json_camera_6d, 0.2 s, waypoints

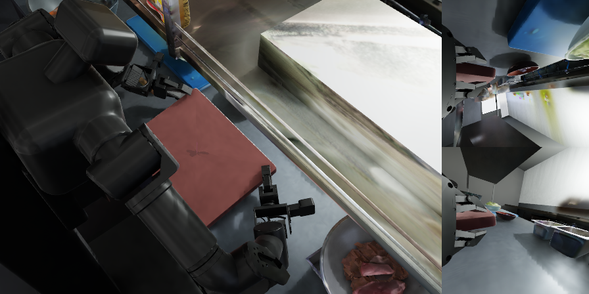R 145 86 1282, 0 -70 72, 19 71 68, 41. L -120 -191 1472, 96 29 3, 14 -36 -92, 41. Camera 1171, 0 -57 -82
{"right": {"position": [0.145, 0.086, 1.282], "rotation": [0.981, -0.139, -0.135, 0.194, 0.705, 0.682], "gripper": 0.041}, "left": {"position": [-0.120, -0.191, 1.472], "rotation": [0.253, -0.887, 0.386, 0.135, -0.363, -0.922], "gripper": 0.041}}

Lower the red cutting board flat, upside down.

{"right": {"position": [0.150, 0.076, 1.287], "rotation": [0.986, -0.122, -0.114, 0.166, 0.768, 0.618], "gripper": 0.047}, "left": {"position": [-0.110, -0.193, 1.474], "rotation": [0.254, -0.877, 0.407, 0.231, -0.354, -0.906], "gripper": 0.048}}
